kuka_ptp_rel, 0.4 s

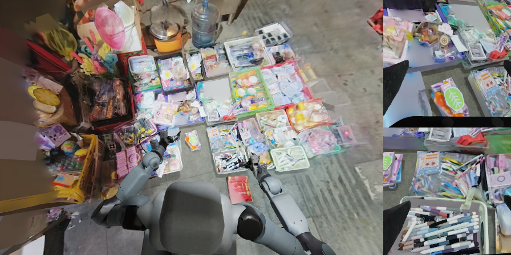R joints -127 29 56 121 51 -13 -5, 358 -338 299, 70 28 -66, 37 -93 0, 101. L joints 73 -49 -13 -124 -66 26 -28, 487 146 361, 81 -31 -49, -15 -93 34, 101. Camera 71 3 1504, 36 2 -93, 5 -100 0

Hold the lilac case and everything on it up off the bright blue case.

R: PTP_REL {A1 3.31, A2 -1.88, A3 -4.59, A4 -0.73, A5 0.79, A6 0.22, A7 2.36}
L: PTP_REL {A1 -3.84, A2 -0.88, A3 4.53, A4 1.44, A5 -1.65, A6 -0.45, A7 -3.81}
